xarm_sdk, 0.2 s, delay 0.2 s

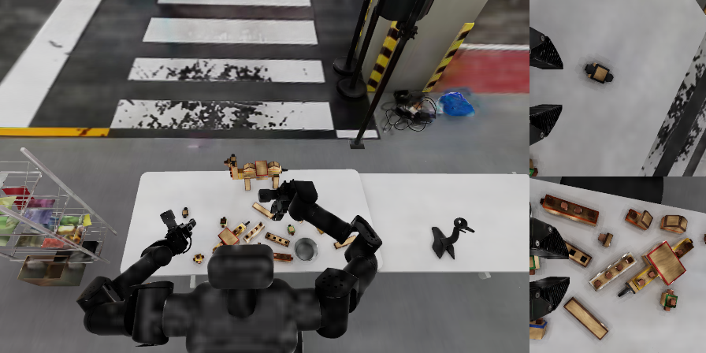R 450 -126 230, -2 27 -96, 99 12 1, 21. L 473 303 102, 66 3 -75, 32 -91 25, 42. Camera -94 -38 1429, 53 -4 -85, -4 -100 2
right.set_servo_cartesian([449.5, -125.7, 230.3, 179.6, -15.5, 96.9])
right.set_gripper_position(184)
left.set_servo_cartesian([473.0, 303.4, 101.5, 161.4, -37.8, 31.0])
left.set_gripper_position(366)

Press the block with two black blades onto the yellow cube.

right.set_servo_cartesian([449.7, -125.9, 230.4, 179.5, -15.5, 96.9])
right.set_gripper_position(186)
left.set_servo_cartesian([534.2, 344.0, 71.6, 178.5, -60.3, 1.4])
left.set_gripper_position(370)
